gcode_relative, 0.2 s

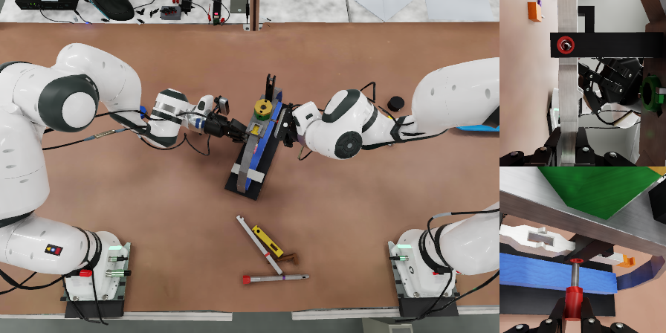R 409 -83 152, 58 32 -75, 81 -30 50, 16. L 356 12 151, -37 -93 2, 1 2 100, 16. Camera -88 36 1046, 36 0 -93, -1 -100 0

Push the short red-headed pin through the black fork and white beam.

T1 G91 G1 X0.4 Y-0.4 Z0.1 A-0.3 B-0.1 C0.6 S0.0
T2 G91 G1 X0.0 Y0.0 Z0.0 A0.0 B0.0 C0.0 S0.1
